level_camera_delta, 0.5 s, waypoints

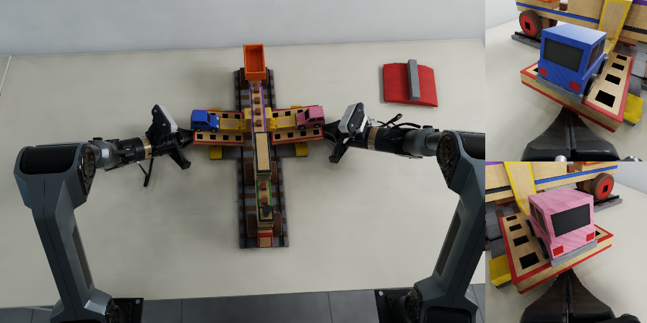R 196 811 480, -80 44 42, 47 1 88, 0. L -127 811 465, 76 44 48, 54 -1 -84, 0. Camera 827, 0 90 43, 100 0 0

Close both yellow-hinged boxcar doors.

R497462498500499501500 L502461500501500497500
